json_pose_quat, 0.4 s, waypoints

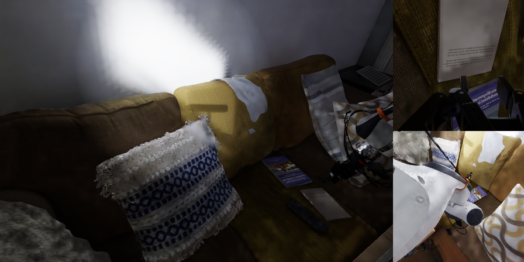R 388 -237 251, 19 48 -86, 25 82 52, 41. Camera 71 738 999, 69 -45 -56, -50 -86 8
{"arm": {"position": [0.388, -0.237, 0.251], "rotation": [0.057, 0.149, 0.952, 0.262], "gripper": 0.041}}

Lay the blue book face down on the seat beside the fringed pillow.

{"arm": {"position": [0.549, -0.260, 0.231], "rotation": [0.041, 0.094, 0.975, 0.198]}}
